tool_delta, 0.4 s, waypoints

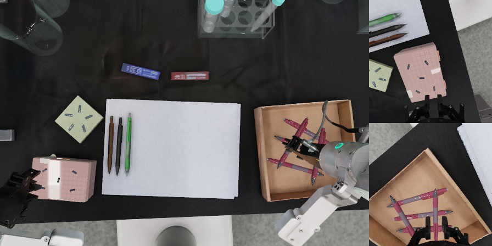R 241 532 -39, 0 100 1, -84 0 54, 20. L -276 489 -111, -1 100 1, -30 1 -95, 13. Camera 594, 2 100 4, 100 -2 0

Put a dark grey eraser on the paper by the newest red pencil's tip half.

R504500507501501499499 L498503507499501497499
